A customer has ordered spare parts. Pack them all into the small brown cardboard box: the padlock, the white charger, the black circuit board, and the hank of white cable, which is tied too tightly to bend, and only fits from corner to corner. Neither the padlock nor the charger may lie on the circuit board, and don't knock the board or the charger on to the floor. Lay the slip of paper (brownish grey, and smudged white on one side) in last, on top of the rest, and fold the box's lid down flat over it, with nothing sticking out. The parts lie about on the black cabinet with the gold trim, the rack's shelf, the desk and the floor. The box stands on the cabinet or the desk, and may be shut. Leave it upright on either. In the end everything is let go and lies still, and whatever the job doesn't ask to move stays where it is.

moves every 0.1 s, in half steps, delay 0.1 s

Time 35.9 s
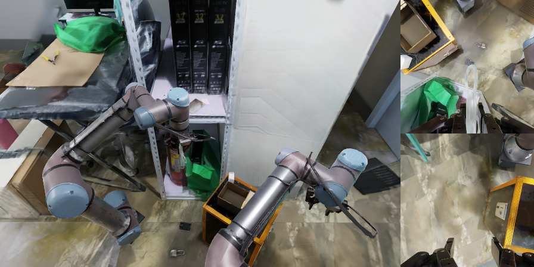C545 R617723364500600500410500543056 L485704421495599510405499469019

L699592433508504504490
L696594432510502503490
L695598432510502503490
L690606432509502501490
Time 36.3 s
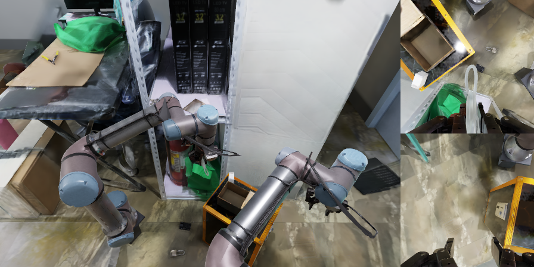C545 R617723364500600500410500543056 L505714414494599513405498470019

L688612433511502500490
L671622437511502500490
L654628443511502500490
L614620457506502500490
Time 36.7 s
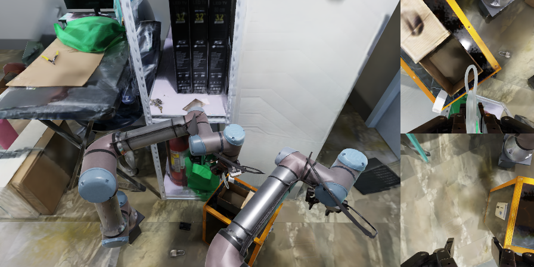C545 R617723364500600500410500543056 L528727407494598517404499470019

L582612468
L551580482
L528554490
L513532495
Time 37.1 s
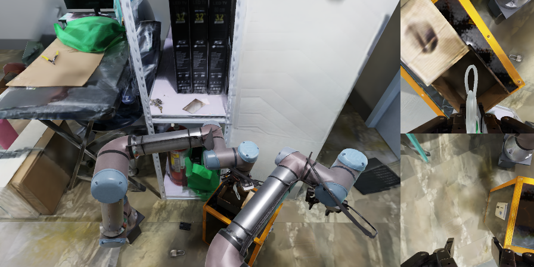C545 R617723364500600500410500543056 L539740402494598519404500471019

L506516498
L502508499
L502504499
hold
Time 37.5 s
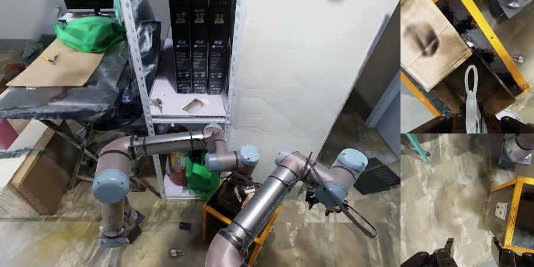C545 R617723364500600500410500543056 L540743402494598519404500471019

hold
hold
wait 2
L494512502514496503490
L489528506529494509490
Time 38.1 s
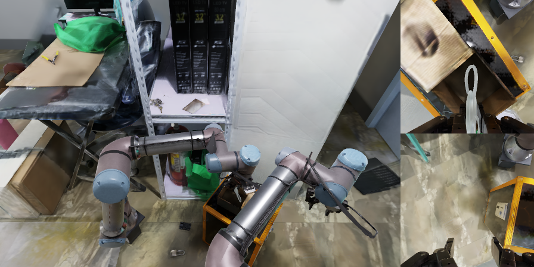C545 R617723364500600500410500543056 L540743402494598520404500471019

L492546501529494509490
L492562496526496508490
L499564485517498505490
L506564475510500503490
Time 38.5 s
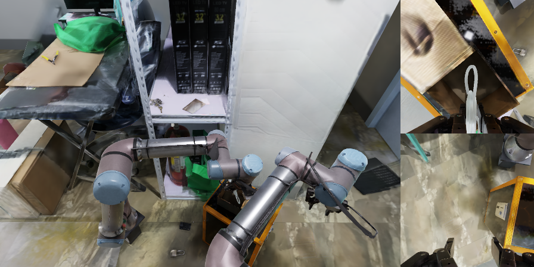C545 R617723364500600500410500543056 L539748402490595530405500469019

L506564475497500499490
L506564476489500498490
L505562483476500492490
L502558489466500489490
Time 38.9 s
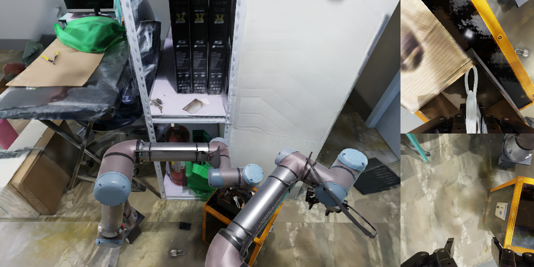C545 R617723364500600500410500543056 L540755399490595530405500469019

L502550495459500487490
L501542496457500486490
L501534497461500486490
L499530498468500488490
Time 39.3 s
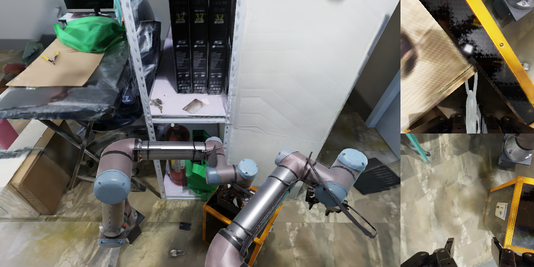C545 R617723364500600500410500543056 L540762398494599515405499469019

L500520500478500491490
L500512500485500495490
L500508500493500498514
L498506501496500499509
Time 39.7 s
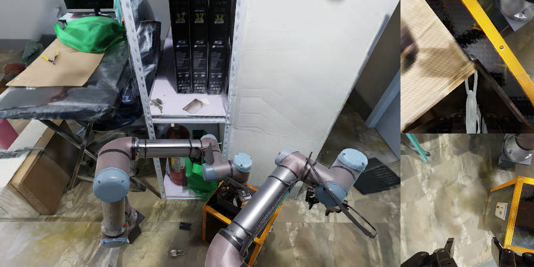C545 R617723364500600500410500543056 L541764398499600504405500469019

L498504501498500501509
L498502501500500500509
L498502501500500500508
hold
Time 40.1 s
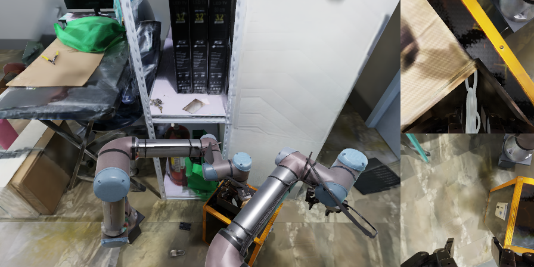C545 R617723364500600500410500543056 L541765398499600503405500469030

hold
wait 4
L500474500
L502448499
L497402497
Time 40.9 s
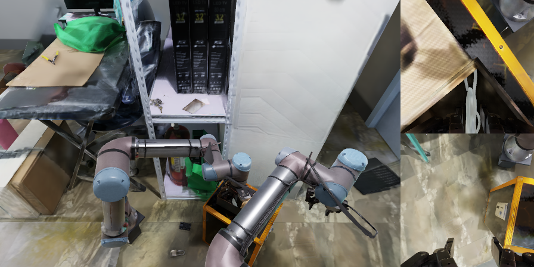C545 R617723364500600500410500543056 L540764398499600503405500469028

L494362494500498500500
L457368462501486497538
L420384431503474497538
L383430404505464496538
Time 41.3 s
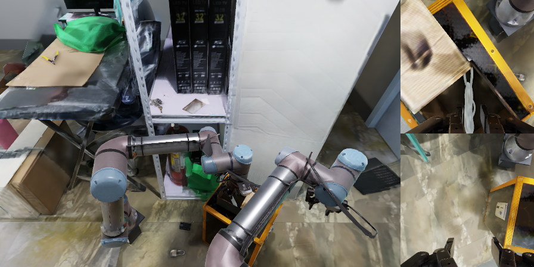C545 R617723364500600500410500543056 L539751397499600504406500467028

L360472387507456495538
L348526384507450495528
L345564388506448498514
L350600401506446498500
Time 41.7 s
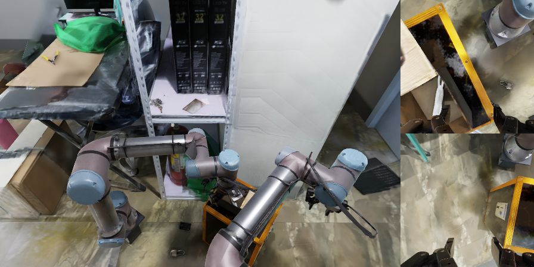C545 R617723364500600500410500543056 L524746384500600506413503452066

L356626413504446501500
L368650428503446501500
L377666442503446501500
L387680458501448504500
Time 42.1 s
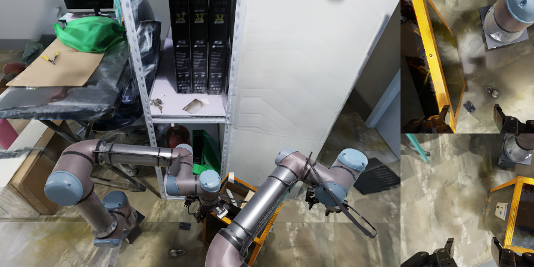C545 R617723364500600500410500543056 L506760373499600508426504433066

L396688469501448504500
L404694481499448504500
L409696488499448504500
L413700495499448504500
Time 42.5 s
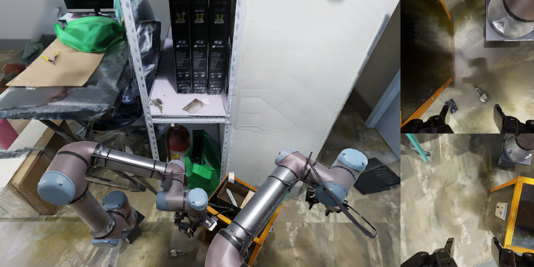C545 R617723364500600500410500543056 L494782369496600508442504419066

L415702501500448506500
L417702506500448506500
L419702510498448507500
L417702513498448507500
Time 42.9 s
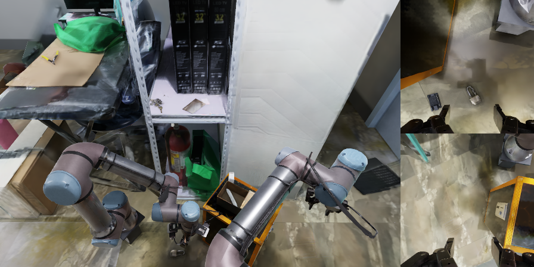C545 R617723364500600500410500543056 L484806369492600506461503408066

L416702513498448507500
L416702513498448505500
L414700514498448505500
L420690514498454505500
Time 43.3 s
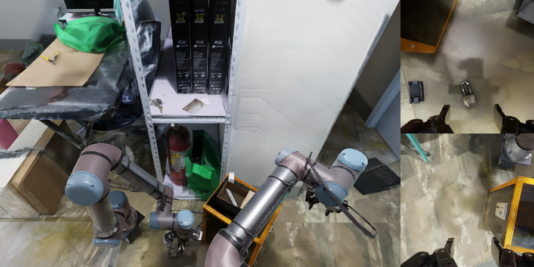C545 R617723364500600500410500543056 L473834371488599503484501401066

L424680512498458505500
L439652509499470504500
L453628506499478503500
L469588503499488503500
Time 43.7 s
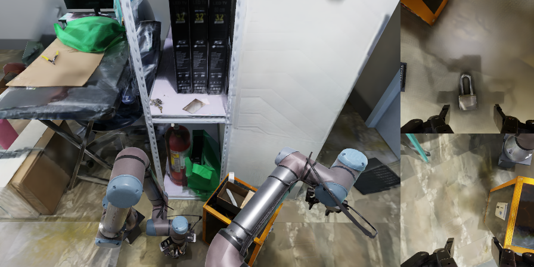C545 R617723364500600500410500543056 L466852372487599500499500400066

L481556500499494503500
L489530500
L494516500
L497508499
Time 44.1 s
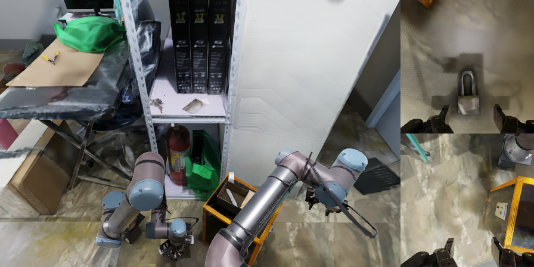C545 R617723364500600500410500543056 L463860373486599500503500400066

L497504499
hold
hold
hold
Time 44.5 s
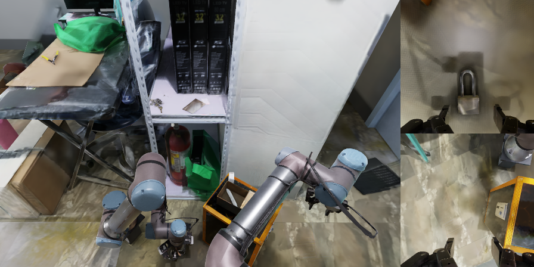C545 R617723364500600500410500543056 L463861373485599499503500400066

hold
L505514507502496499488
L509530514502492499488
L507540513502492499488
L504546511500494500490
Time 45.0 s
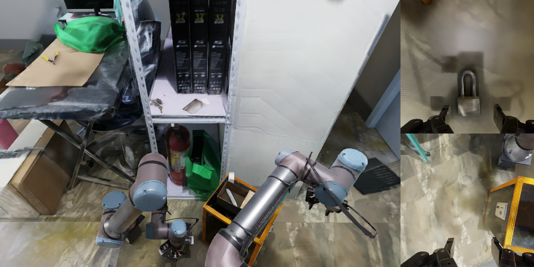C545 R617723364500600500410500543056 L463863373486599499504500400063

L501542508500496500495
L499536504
L499528503
L498522501
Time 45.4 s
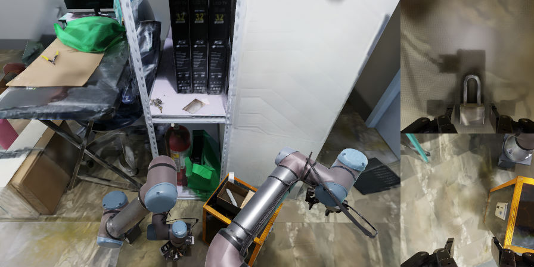C545 R617723364500600500410500543056 L464868374485599499506500400054

L498514501
L498508501
L500504500499500498460
L503502501499500498460
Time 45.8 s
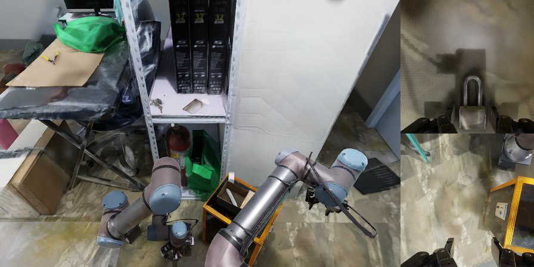C545 R617723364500600500410500543056 L463870374486599499506500400054

L500500500500500500460
hold
L498500501500500500460
L498500501500500500462
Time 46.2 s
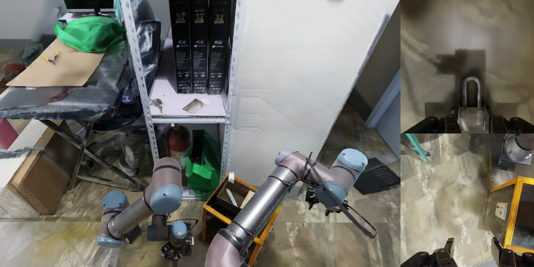C545 R617723364500600500410500543056 L464870374486599499506500400039

L498500501500500500462
L498500501500500500462
hold
hold
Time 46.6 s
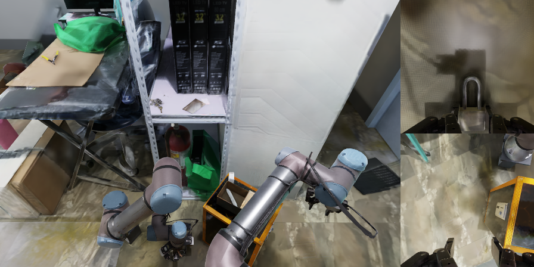C545 R617723364500600500410500543056 L463870374486599499506500400039

L500482500
L500464500
L502428499
L504396499
L511356500499506498490
L519326500499514498490
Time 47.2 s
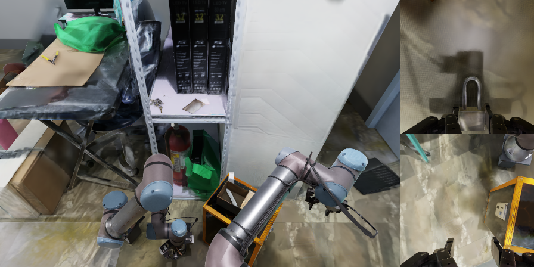C545 R617723364500600500410500543056 L463863374486599499506500400038

L530304500501524497490
L539290501501532496490
L547282502501540496490
L554278502500546494490
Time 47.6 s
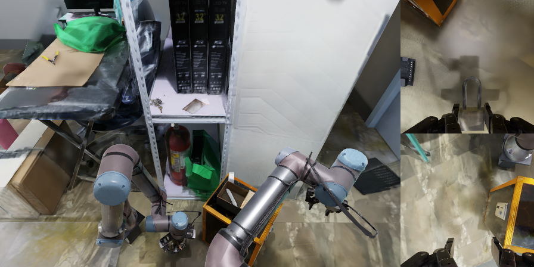C545 R617723364500600500410500543056 L468838374487599500496500400038

L556278503498550494490
L561278504498552494490
L564278507498554494490
L567278508498554494490
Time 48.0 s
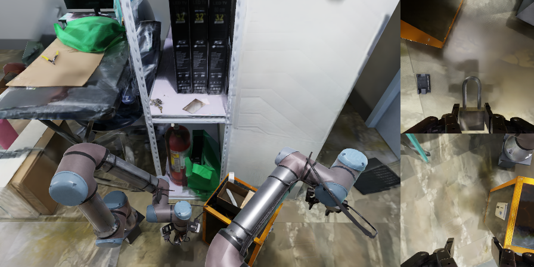C545 R617723364500600500410500543056 L474815375489599502478499402038

L572280512497554492490
L576282517497554492490
L587288524498554494490
L596292529498554494490
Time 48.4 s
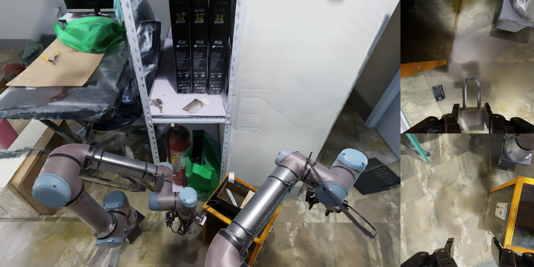C545 R617723364500600500410500543056 L483789376492600503457499410038

L607302538496554495490
L616308545496556495490
L626320555497556497490
L634328560497556497490
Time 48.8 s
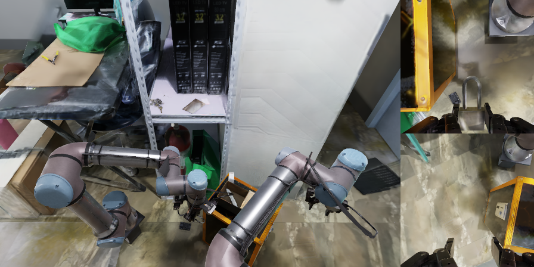C545 R617723364500600500410500543056 L496766380495600503437499422038

L643340568497556497490
L652348573496556495490
L662368580494558496490
L671384585494560496490
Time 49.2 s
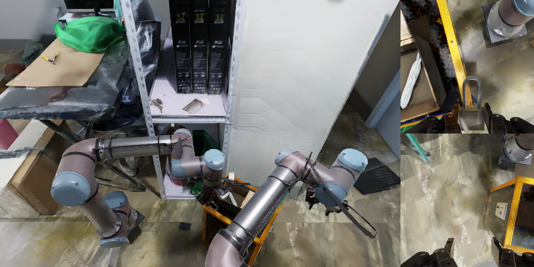C545 R617723364500600500410500543056 L513746388497600503421499439038

L666432585494558496490
L661476581494554496490
L622520562496540495490
L586550544497528497490
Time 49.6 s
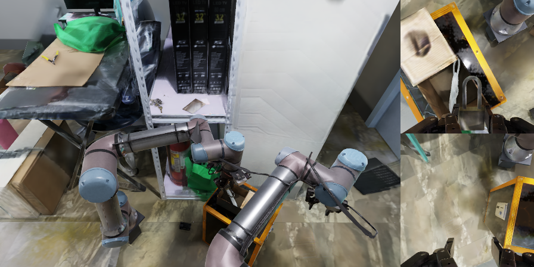C545 R617723364500600500410500543056 L535737399499600501408499462038

L552546526499516498490
L528534513499510498490
L513522506
L505510502
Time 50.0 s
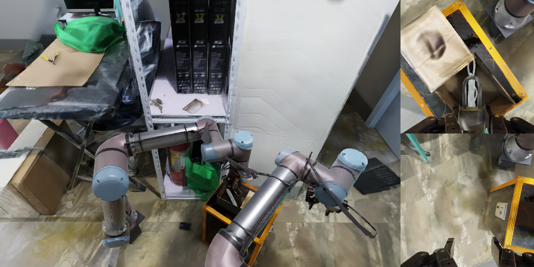C545 R617723364500600500410500543056 L541742402500600500405500468038

L503504501
hold
hold
hold
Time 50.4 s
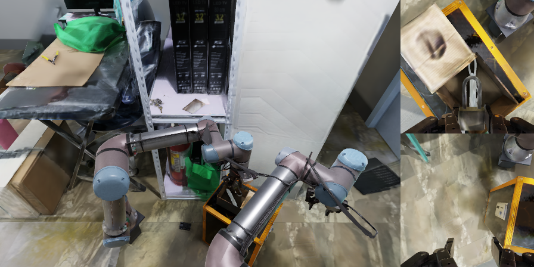C545 R617723364500600500410500543056 L541743403500600500405500469038

hold
L501520497503498501490
L502540495505498502490
L504558494507498502490
L507570491510498503490
L509574490510498503490
L514572491510498503490
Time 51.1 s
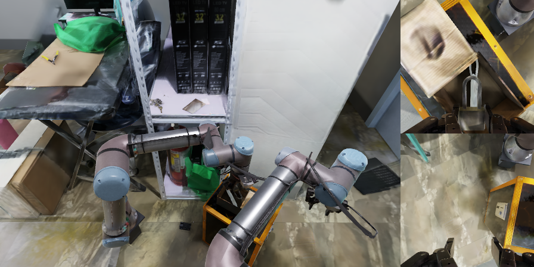C545 R617723364500600500410500543056 L542749402499600502405500468038

L512566492508498504490
L513558493507500502490
L509548495
L507538495
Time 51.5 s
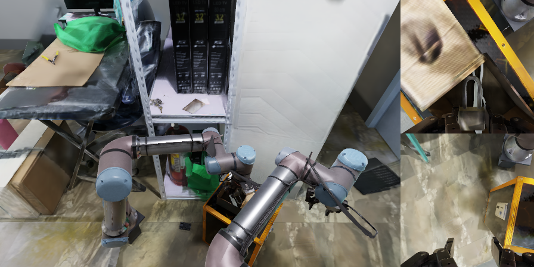C545 R617723364500600500410500543056 L543757401498600506405500468038

L503526497
L502516499
L501508497500500500514
L501504497500500500507
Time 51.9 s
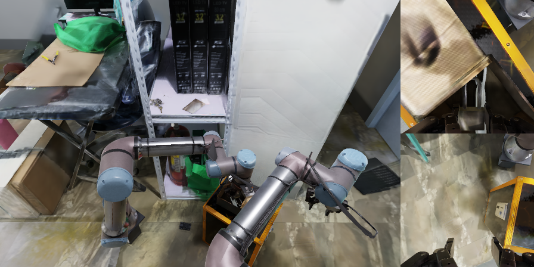C545 R617723364500600500410500543056 L544760401498600507405500468038

L501502497500500500507
L499502498500500500507
L499502498500500500507
hold
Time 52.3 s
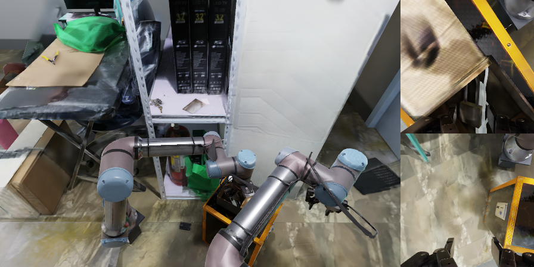C545 R617723364500600500410500543056 L544761401498600507405500468047

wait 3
L500474500
L498448501
L480406509500494500500
L461374516499490498500
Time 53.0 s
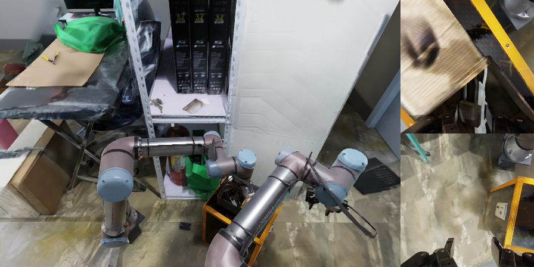C545 R617723364500600500410500543056 L544759400498600507405500468045

L416388539500476494527
L376414557499464490527
L347468572497452486527
L330518576495446487527
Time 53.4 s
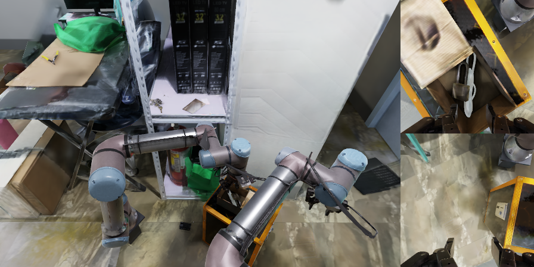C545 R617723364500600500410500543056 L535746404499600506408502460050

L336572571493444487518
L346612564494446489500
L363644551493448492500
L375666543493450492500
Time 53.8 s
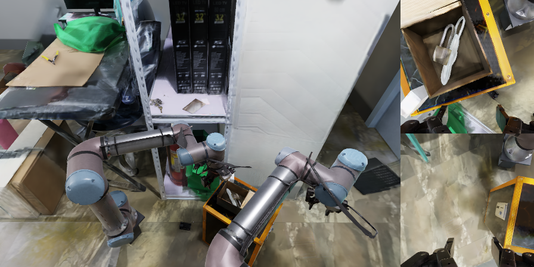C545 R617723364500600500410500543056 L514755414503600504421505438072

L387680534492452494500
L396688529492454494500
L402694522492454496500
L407696519492456496500
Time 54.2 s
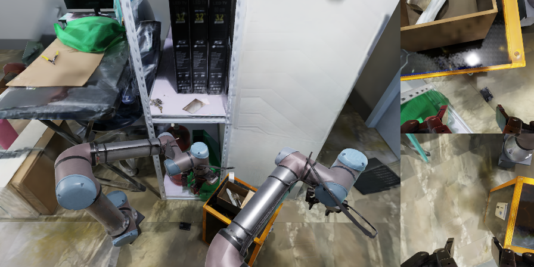C545 R617723364500600500410500543056 L502774418505600502434504425072

L411698513492456496500
L416700509493456498500
L422702500496456499500
L426706495496458501500
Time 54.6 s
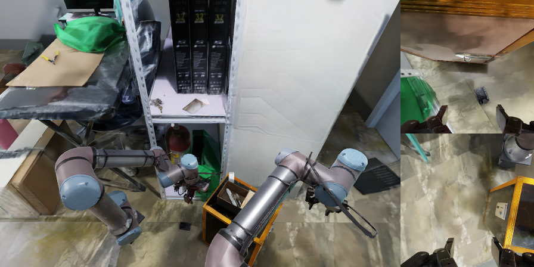C545 R617723364500600500410500543056 L491798420506600499448503414072

L433706484498458505500
L437708478498460507500
L441708472501460508500
L444708469501462508500
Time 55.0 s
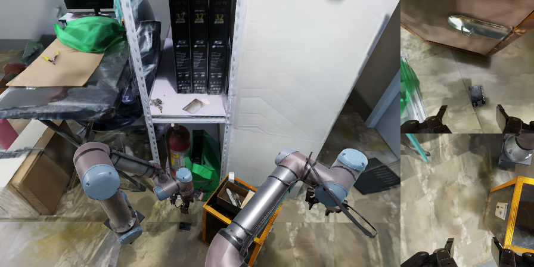C545 R617723364500600500410500543056 L483826418504600499466500406072

L451698469501466508500
L455688469500470506500
L466660476502478506500
L475634483501484504500
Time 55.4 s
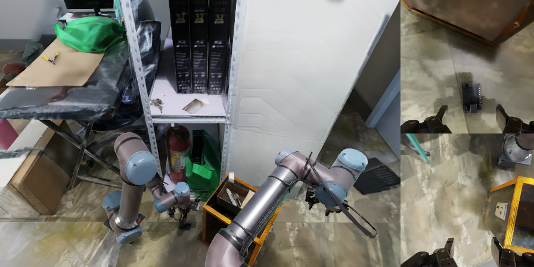C545 R617723364500600500410500543056 L477850415501600500480500402072

L483592489501490502500
L492556494
L495530498
L499514498
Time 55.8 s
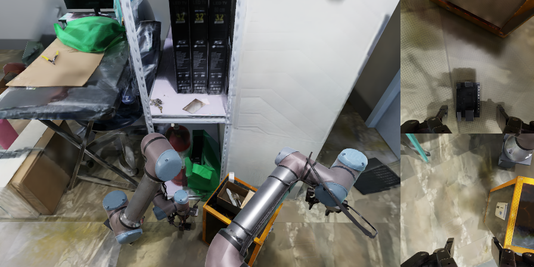C545 R617723364500600500410500543056 L475860413500600500484500401072

L500506500
hold
hold
hold
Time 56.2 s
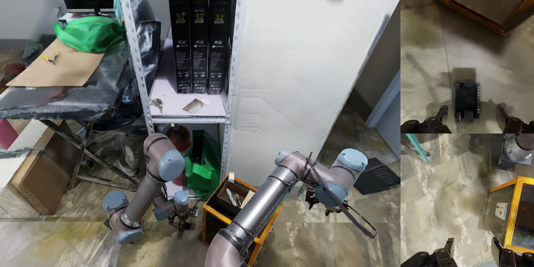C545 R617723364500600500410500543056 L475862413500600500484500401072

hold
hold
L506516506500502500485
L513532512500502500485
L513544512500502500485
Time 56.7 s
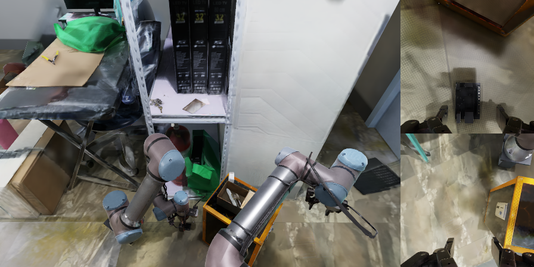C545 R617723364500600500410500543056 L475862413500600500484500401072

L510550509
L506546506500500500493
L503540503
L501530502
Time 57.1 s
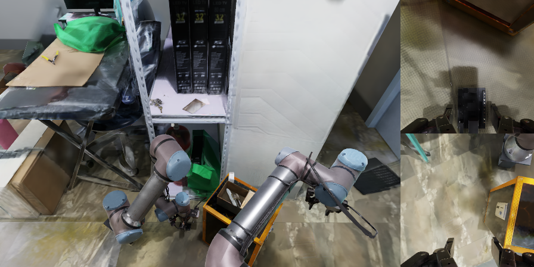C545 R617723364500600500410500543056 L477867415500600500483500401057

L500524500
L500516500
L500510500
L500506500500500500460
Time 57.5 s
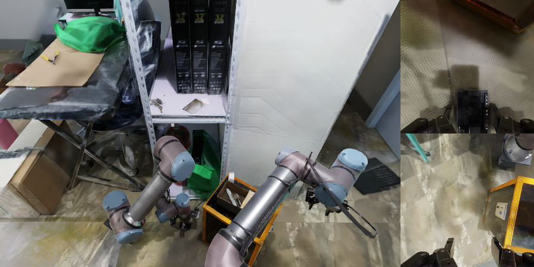C545 R617723364500600500410500543056 L477871415500600500483500401057

L500502500500500500460
L499500498500500500460
L499500498
L500500500
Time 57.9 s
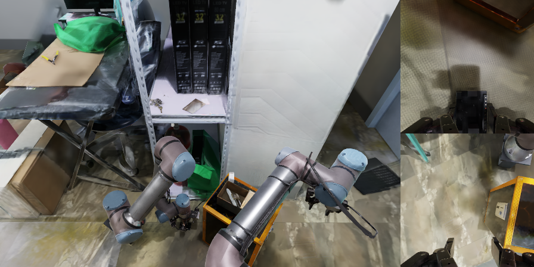C545 R617723364500600500410500543056 L477871415500600500483500401048

L500500500500500500504
hold
hold
L500500500500500500460
